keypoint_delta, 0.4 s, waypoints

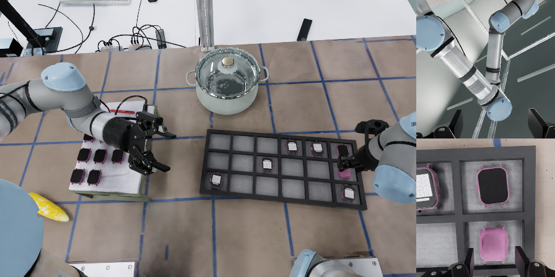R 431 755 217, 0 100 1, 99 0 -12, 49. L -109 467 176, 87 -21 -44, 24 -61 76, 74. Camera 813, -5 91 41, 100 5 0

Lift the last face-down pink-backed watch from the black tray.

R500500500496500500505500499 L548510510502500541507452513
